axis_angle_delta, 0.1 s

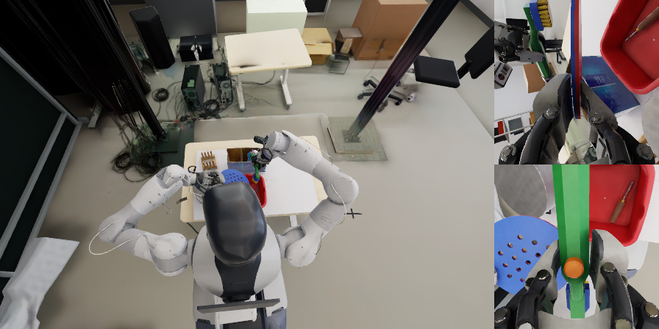R 427 -111 297, 7 43 -90, -5 -90 -44, 28. L 345 54 313, 8 -89 -46, -30 41 -86, 7. Camera -118 -34 1294, 48 -3 -87, -7 -100 0

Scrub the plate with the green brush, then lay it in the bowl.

right position: 0.1 0.0 0.0; rotation: -0.99 -0.13 -0.01 0.2; gripper: 0.0
left position: 0.7 0.6 -0.1; rotation: 0.93 -0.01 -0.38 2.6; gripper: 0.0
